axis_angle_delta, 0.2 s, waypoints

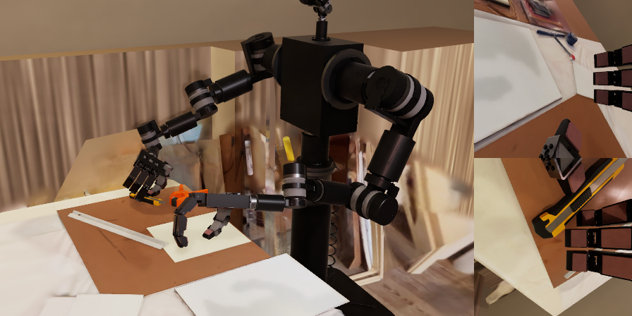R 731 -202 26, -16 70 -69, 93 34 13, 23, tips -21 91 164, -31 134 162, -40 131 117, -39 150 92. L 725 411 139, 47 -67 -58, -85 -53 -8, 76, tips -25 -97 159, -11 -174 183, -16 -199 160, -17 -215 129. Base. Camera 1206 1665 878, -41 -85 -34, -90 43 0

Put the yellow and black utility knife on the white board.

right position: 0.0 0.0 1.5; rotation: 0.14 0.15 0.98 0.2; gripper: 2.1; thumb: 0.0 0.0 0.0; index: 0.0 0.1 0.0; middle: 0.0 0.0 0.0; ring: -0.1 0.1 0.0
left position: 0.0 0.0 0.3; gripper: 7.5; thumb: 0.0 0.0 -0.1; index: 0.0 0.0 0.0; middle: 0.0 0.0 0.0; ring: 0.0 0.0 0.0
base: 0.0 0.0 0.0
